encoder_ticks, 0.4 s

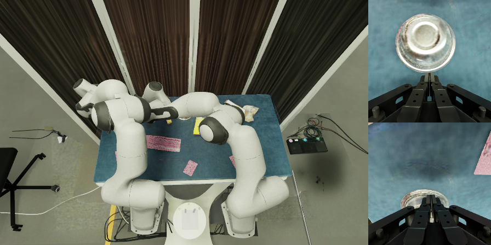R joints 23 51 28 -87 -8 148 91, 513 330 79, -1 37 -93, -100 1 1, 1. L joints -4 41 40 -105 -46 115 106, 523 511 58, -4 -33 -94, -100 2 3, 1. Camera -133 39 1189, 48 2 -88, 3 -100 0
2305,2625,2370,1062,1958,3727,3083,1,2004,2517,2501,855,1527,3361,3256,1

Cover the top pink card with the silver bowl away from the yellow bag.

2329,2655,2351,1097,1950,3736,3101,0,2015,2504,2491,855,1513,3345,3272,0
